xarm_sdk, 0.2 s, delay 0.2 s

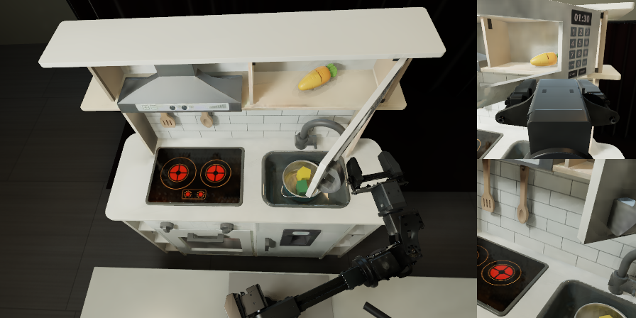R 249 -212 338, 98 16 11, 17 -99 0, 50. Camera 0 -1 797, 50 5 -86, -1 -100 -7
arm.set_servo_cartesian([249.2, -211.6, 337.6, -0.6, -83.4, -169.9])
arm.set_gripper_position(832)

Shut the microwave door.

arm.set_servo_cartesian([275.8, -181.3, 338.9, 1.8, -83.5, -172.2])
arm.set_gripper_position(848)
